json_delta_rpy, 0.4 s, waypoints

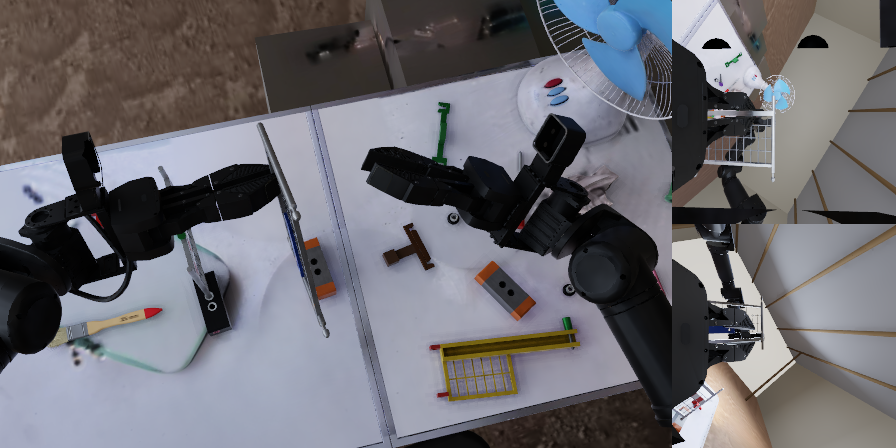R 447 -134 371, 35 84 41, 84 -9 -53, 24. L 474 -8 369, -1 -100 -2, -87 0 50, 10. Camera 150 21 1112, 32 -11 -94, -33 -94 0

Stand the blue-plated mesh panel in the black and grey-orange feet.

{"right": {"rotation": {"roll": 0.0, "pitch": 0.1, "yaw": 0.1}}, "left": {"position": {"x": 5.6, "y": -30.5, "z": 29.6}, "rotation": {"roll": -8.2, "pitch": 1.8, "yaw": 1.4}, "grip": 0.00}}
